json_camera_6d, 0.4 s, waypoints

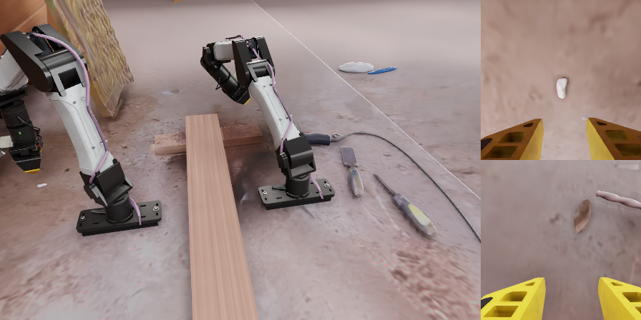R 9 -235 1315, 52 43 74, 52 52 -68, 39. L -570 18 952, -3 83 56, -39 -53 76, 32. Camera 632, 0 -82 -58
{"right": {"position": [0.009, -0.235, 1.315], "rotation": [0.678, -0.733, -0.049, 0.518, 0.524, -0.675], "gripper": 0.039}, "left": {"position": [-0.570, 0.018, 0.952], "rotation": [-0.920, 0.193, -0.341, -0.391, -0.526, 0.755], "gripper": 0.032}}

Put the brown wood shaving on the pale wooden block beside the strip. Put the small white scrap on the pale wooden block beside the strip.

{"right": {"position": [0.024, -0.241, 1.319], "rotation": [0.681, -0.719, -0.141, 0.425, 0.544, -0.723], "gripper": 0.038}, "left": {"position": [-0.570, 0.018, 0.952], "rotation": [-0.920, 0.193, -0.342, -0.391, -0.527, 0.755], "gripper": 0.032}}
